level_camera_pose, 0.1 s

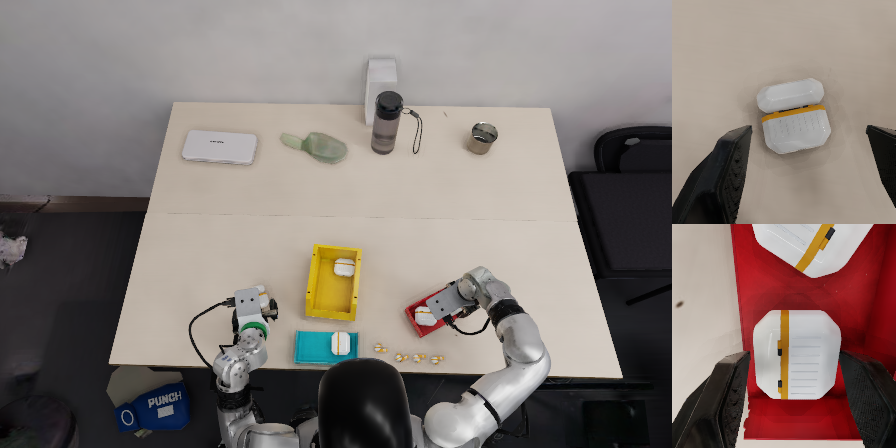R 279 978 243, -8 100 -5, -45 1 89, 50. L -191 935 238, -12 66 74, 99 1 16, 66. Camera 998, 0 90 43, 100 1 0
R570745311492600495455501589050 L452734310488566574599501516066

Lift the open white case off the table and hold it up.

R569742311492600494455502589049 L452735310485567573598501519066
